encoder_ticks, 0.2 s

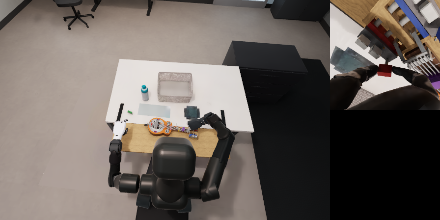R joints -87 -38 118 43 -82 -18 -69, 502 -166 84, 39 6 -92, -61 76 -21, 19, tips -15 96 167, -15 141 177, -33 104 137, -39 104 115, -53 104 115. L joints -8 30 18 -30 55 4 -35, 417 342 176, 51 -42 -75, 82 -2 57, 56, tips 41 98 150, 42 175 146, 50 116 106, 63 116 91, 86 113 82. Camera -88 29 1286, 52 3 -86, 8 -100 2
1058,1613,3392,2532,1110,1848,1260,19,-15,96,167,-15,141,177,-33,104,137,-39,104,115,-53,104,115,1956,2388,2248,1706,2672,2097,1644,56,41,98,150,42,175,146,50,116,106,63,116,91,86,113,82

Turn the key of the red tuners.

1057,1626,3400,2554,1096,1856,1243,0,-16,95,167,-16,141,177,-33,104,137,-39,104,115,-53,104,115,1956,2388,2248,1706,2672,2097,1644,58,41,99,150,42,175,146,50,116,106,63,116,91,86,113,82
